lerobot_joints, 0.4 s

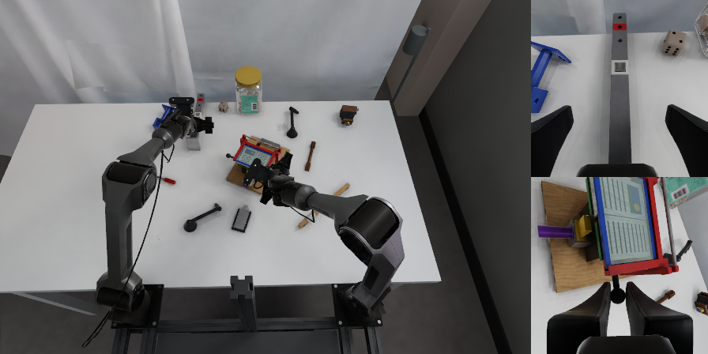R joints 27 103 -56 -64 26 33, 364 -73 98, 66 8 -75, 69 -47 55, 15. L joints -5 133 -99 17 24 -25, 582 201 65, 64 -1 -77, -1 -100 0, 99. Camera -142 -38 951, 50 -1 -87, -1 -100 1
{"right_j1.pos": 27.1, "right_j2.pos": 102.9, "right_j3.pos": -55.6, "right_j4.pos": -63.6, "right_j5.pos": 26.0, "right_j6.pos": 32.7, "right_grip.pos": 15, "left_j1.pos": -4.9, "left_j2.pos": 132.5, "left_j3.pos": -99.4, "left_j4.pos": 17.3, "left_j5.pos": 24.5, "left_j6.pos": -24.8, "left_grip.pos": 99}

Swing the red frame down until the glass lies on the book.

{"right_j1.pos": 27.2, "right_j2.pos": 103.1, "right_j3.pos": -55.5, "right_j4.pos": -63.2, "right_j5.pos": 26.5, "right_j6.pos": 33.0, "right_grip.pos": 32, "left_j1.pos": -4.9, "left_j2.pos": 132.5, "left_j3.pos": -99.4, "left_j4.pos": 17.3, "left_j5.pos": 24.5, "left_j6.pos": -24.8, "left_grip.pos": 46}
